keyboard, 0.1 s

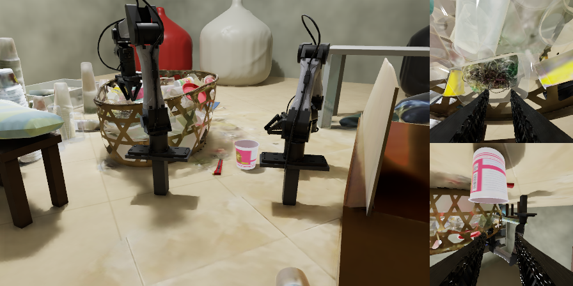R 219 378 1163, -93 37 -6, 6 -1 -100, 49. L -337 266 1220, 0 100 1, 75 1 -66, 37. Camera 548, 0 35 94, 100 -1 0

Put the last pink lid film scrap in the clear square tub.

R> x1 L> r6 w1 i1
